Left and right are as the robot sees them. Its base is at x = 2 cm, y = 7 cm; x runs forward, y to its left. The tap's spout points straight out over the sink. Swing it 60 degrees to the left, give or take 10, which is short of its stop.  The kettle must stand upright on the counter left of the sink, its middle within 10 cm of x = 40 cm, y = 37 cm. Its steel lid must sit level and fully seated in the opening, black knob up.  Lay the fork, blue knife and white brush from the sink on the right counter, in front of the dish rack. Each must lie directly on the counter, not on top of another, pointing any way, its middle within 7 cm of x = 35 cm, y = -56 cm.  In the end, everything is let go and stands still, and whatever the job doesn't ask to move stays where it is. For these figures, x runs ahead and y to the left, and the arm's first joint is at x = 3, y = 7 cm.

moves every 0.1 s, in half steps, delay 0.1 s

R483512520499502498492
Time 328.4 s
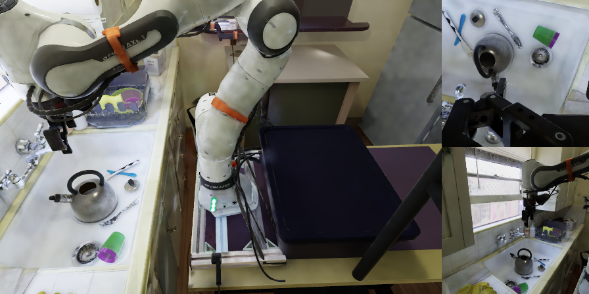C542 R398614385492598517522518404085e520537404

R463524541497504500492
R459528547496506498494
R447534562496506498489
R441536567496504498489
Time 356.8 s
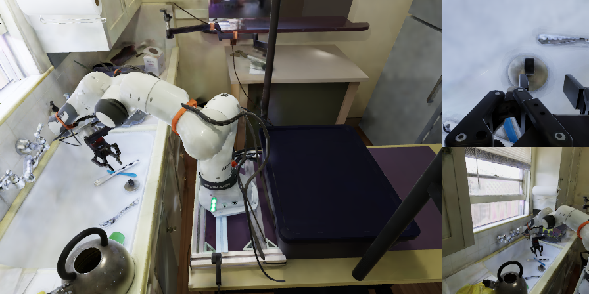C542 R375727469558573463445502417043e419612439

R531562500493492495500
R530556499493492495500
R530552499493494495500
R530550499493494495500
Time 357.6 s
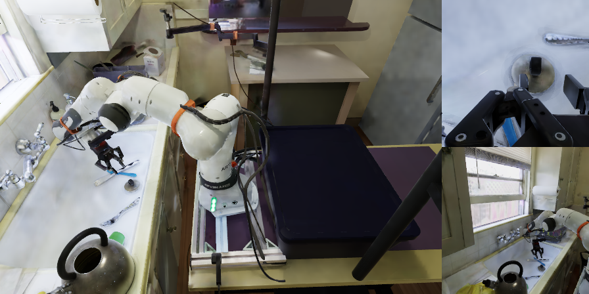C542 R378733469560571463448500415043e420618441

R500506500
R494496499
R496492501
R497494500
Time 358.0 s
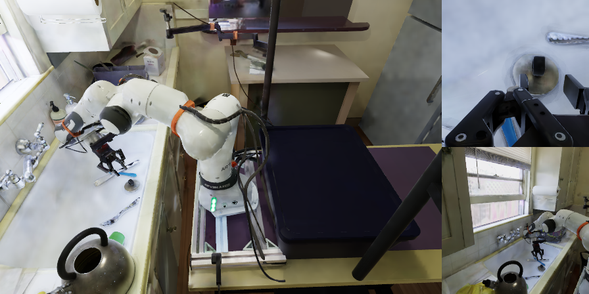C542 R378736469561570463448500414043e420620441

R502494499
R502496499
R502496499
R503496497
R503496497
R503498497
R503498497
R503500497
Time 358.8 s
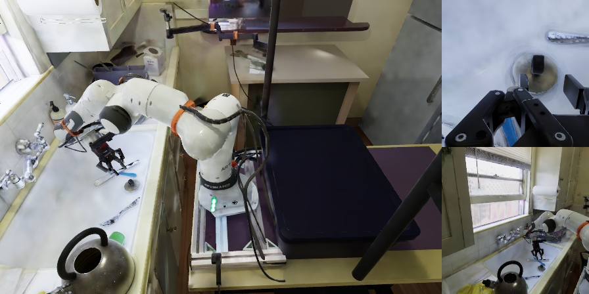C542 R378735470561571463448500414043e420620441

hold
hold
hold
hold
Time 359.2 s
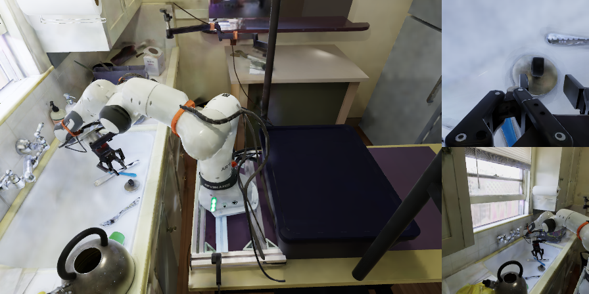C542 R379735469561570463448500414043e420620441

hold
hold
hold
R515520493
R528538484
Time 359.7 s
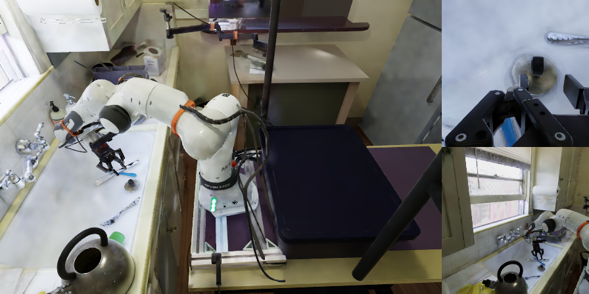C542 R378735469561571464448500414043e420619441

R530536483
R533538480
R530532480
R527530480
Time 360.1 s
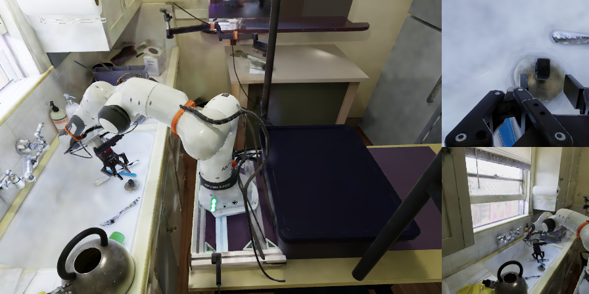C542 R383741467561571464448502414043e419619440

R520518483
R516514484
R513512487
R511512488
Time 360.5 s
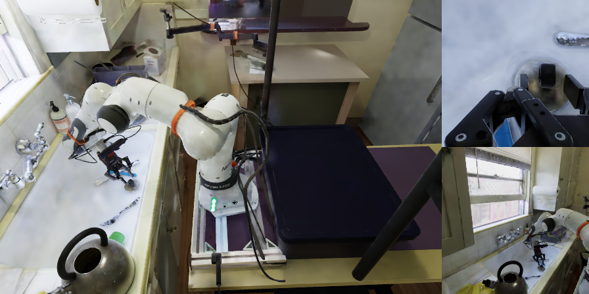C542 R386745465561571465448502415043e419618439

R511512488
R510510490
R508510491
R507510489
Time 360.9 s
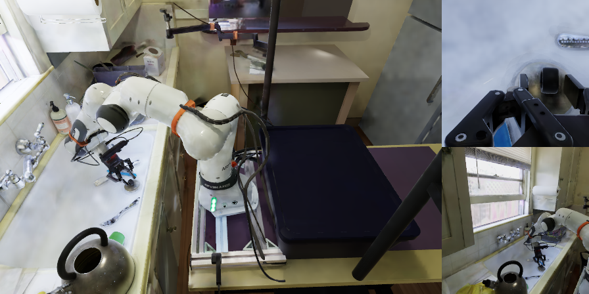C542 R388747464562571465448503415043e419617438

R505508491
R504506492494498502500
R501502494494498502500
R497500497495498504500
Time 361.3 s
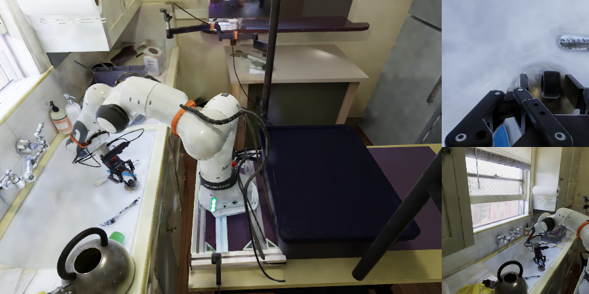C542 R389748463562570465448503415043e419617438

hold
hold
R497500497
R497500497497500503460
